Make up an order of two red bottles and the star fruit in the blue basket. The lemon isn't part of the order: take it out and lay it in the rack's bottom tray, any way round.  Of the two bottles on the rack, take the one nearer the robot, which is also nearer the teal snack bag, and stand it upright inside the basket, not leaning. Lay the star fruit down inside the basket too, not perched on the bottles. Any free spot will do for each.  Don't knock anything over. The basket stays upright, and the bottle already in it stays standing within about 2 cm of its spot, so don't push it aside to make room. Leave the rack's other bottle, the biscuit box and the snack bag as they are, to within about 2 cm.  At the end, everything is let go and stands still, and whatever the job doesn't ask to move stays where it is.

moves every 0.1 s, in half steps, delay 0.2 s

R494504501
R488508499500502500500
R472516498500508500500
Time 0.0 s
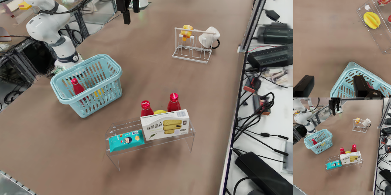C549 R479579420495600505461503408064e377517471

R455524496498512498500
R435534494498518496500
R417540495496520496500
R407542498495522494500
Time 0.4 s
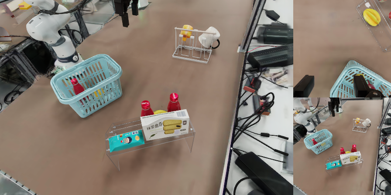C549 R475583420494600506458503409064e374517472

R402546499495524494500
R400548499493524495500
R402548499493524495500
R402550499492524495500
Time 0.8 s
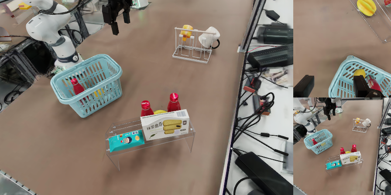C549 R463590419495600506449503414064e365516476

R403550498492524495500
R405548498492524495500
R405548498492524497500
R403548496492524497500
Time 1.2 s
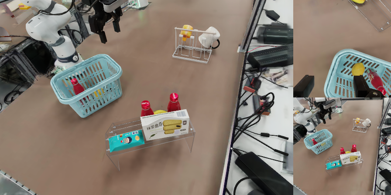C549 R452596418496600506441502419064e356516480

R407548496492524495500
R407548496493524495500
R407548496492524495500
R407546496492524495500
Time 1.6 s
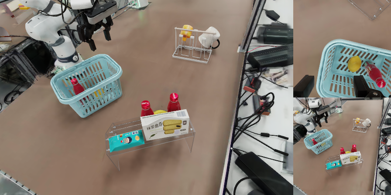C549 R438605417497600505432502427064e346517486

R409546496492524495500
R409546496492524495500
R413544496492522497500
R436530498492516497500
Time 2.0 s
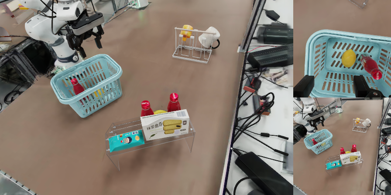C549 R425612417498600504424501435064e339519492

R446526499492516497500
R453520496492514497500
R455520494492514497500
R459518494494512497500
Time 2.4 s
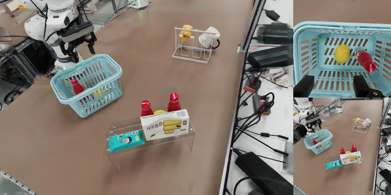C549 R416618417498600503420500440064e334522496

R465514493494510497500
R469510495494510497500
R473508494494508497500
R475508494494508497500
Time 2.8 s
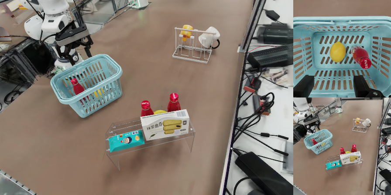C549 R411620417499600503417501444064e332523499

R477508492494508499500
R479506492494508499500
R481506492494506499500
R485502493494506499500
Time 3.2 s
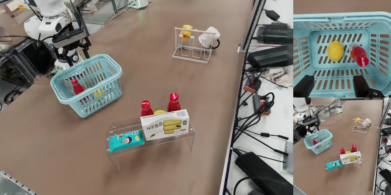C549 R409622417499600502416500446064e331524501

R487500493494504497500
R491498493494504497500
R491498493494504499500
R491498493494504499500
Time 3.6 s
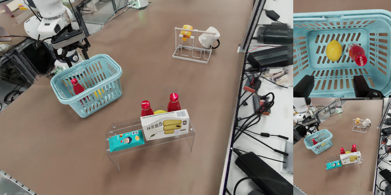C549 R408623416499600502416501446064e330524502

R491498493494504499500
R493498495
R496498496
hold
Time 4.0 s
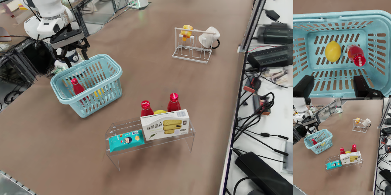C549 R407622416500600500415500447064e329525502

hold
hold
hold
hold
